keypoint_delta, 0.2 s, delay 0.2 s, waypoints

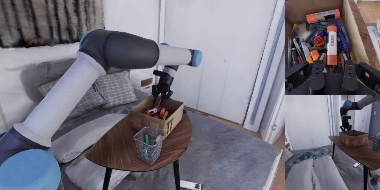R 88 444 882, -37 85 -38, -72 0 70, 34. Camera 544, 0 42 91, 100 -1 0

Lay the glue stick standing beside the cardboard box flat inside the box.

R502465501498500500499500501
